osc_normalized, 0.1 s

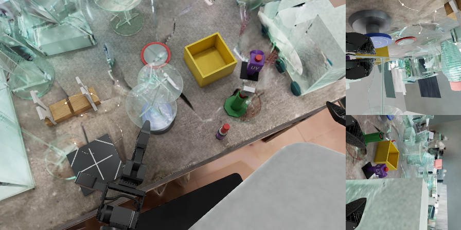R 267 -442 185, 88 38 -28, 40 -92 1, 92. L 387 46 105, 81 -57 -12, -4 -26 97, 5. Camera 171 56 836, 28 -12 -95, -38 -92 0

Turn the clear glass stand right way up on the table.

[0.000, 0.000, 0.000, 0.000, 0.000, 0.000, -1.00, 0.058, 0.020, 0.058, 0.182, -0.079, -0.029, 1.00]
